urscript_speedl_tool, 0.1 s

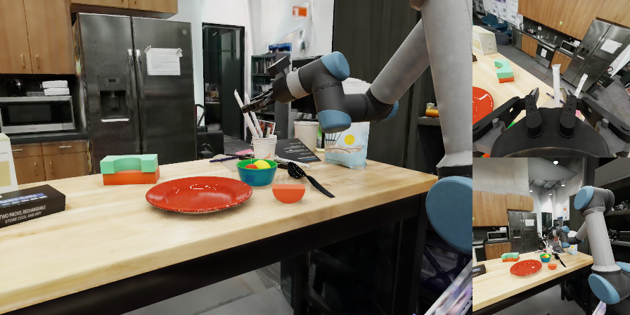R 44 76 1037, -74 37 57, 48 -30 82, 52. Camera 292, 0 23 97, 100 1 0

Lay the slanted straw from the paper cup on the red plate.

speedl(in_tool([0.007, 0.009, -0.005, -0.03, 0.08, -0.02]), a=5)
rq_move(99)
